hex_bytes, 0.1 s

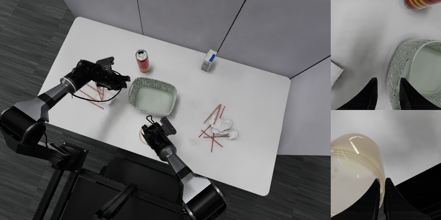R -50 853 46, -4 100 -6, 62 -2 -78, 4. L -197 821 291, 28 96 9, 96 -28 8, 25. Camera 945, 0 98 22, 100 0 0

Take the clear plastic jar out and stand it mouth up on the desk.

800800800800800800FFF85C76B82E8687EB805C1D
